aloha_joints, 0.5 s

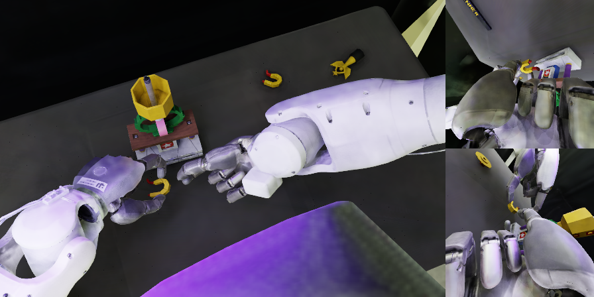R joints 98 -35 -39 95 33 -11 -15, 416 10 111, 5 98 -18, -4 18 98, 28, tips -30 -78 200, -25 -112 197, -14 -76 99, 6 -79 90, 22 -88 79. L joints 60 -54 9 104 -100 10 -7, 418 56 109, -5 -42 -90, 95 -30 9, 27, tips -44 78 196, -42 115 196, -18 73 100, 1 74 93, 22 80 85. Camera 187 29 789, 35 -14 -93, -37 -93 0
[1.050, -0.944, 0.162, 1.815, -1.753, 0.178, -0.125, 0.29, -0.044, 0.078, 0.196, -0.042, 0.115, 0.196, -0.018, 0.073, 0.100, 0.001, 0.074, 0.093, 0.022, 0.080, 0.085, 1.718, -0.615, -0.677, 1.663, 0.574, -0.188, -0.268, 0.30, -0.030, -0.078, 0.200, -0.025, -0.112, 0.197, -0.014, -0.076, 0.099, 0.006, -0.079, 0.090, 0.022, -0.088, 0.079]

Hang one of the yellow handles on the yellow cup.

[1.050, -0.944, 0.162, 1.815, -1.753, 0.178, -0.125, 0.00, -0.044, 0.078, 0.196, -0.042, 0.115, 0.196, -0.018, 0.073, 0.100, 0.001, 0.074, 0.093, 0.022, 0.080, 0.085, 1.700, -0.583, -0.662, 1.652, 0.595, -0.221, -0.252, 0.29, -0.030, -0.078, 0.200, -0.025, -0.112, 0.197, -0.014, -0.076, 0.099, 0.006, -0.079, 0.090, 0.022, -0.088, 0.079]
